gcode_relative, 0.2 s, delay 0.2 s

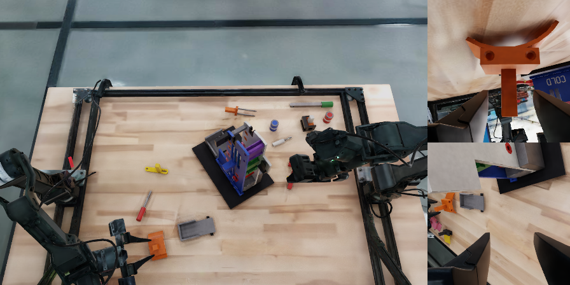R -19 -188 210, -5 61 -79, 21 -76 -61, 36. L -162 199 59, 30 -82 -50, 95 23 19, 37. Camera -310 11 1041, 43 1 -90, 0 -100 -1

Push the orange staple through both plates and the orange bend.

T1 G91 G1 X-7.4 Y9.0 Z-2.6 A0.7 B-1.1 C3.2 S36.8
T2 G91 G1 X-2.4 Y8.7 Z5.8 A0.3 B0.7 C0.4 S37.3
